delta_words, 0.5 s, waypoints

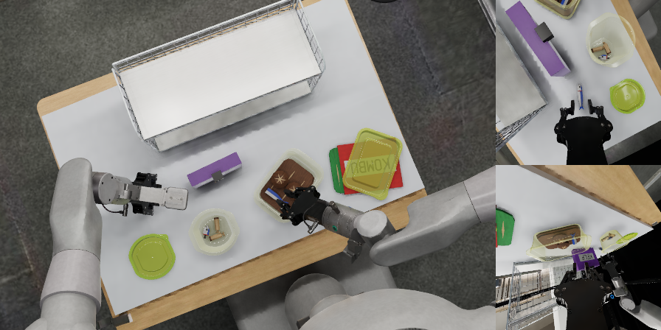R 86 1268 25, -60 75 27, -61 -22 -76, 21. L -208 1323 37, 33 94 -3, -10 1 -100, 33. Camera 1378, 0 100 8, 100 0 0

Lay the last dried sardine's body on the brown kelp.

R right 0 close 1 L left 3 down 7 away 1 ccw 1 tipright 1 open 1
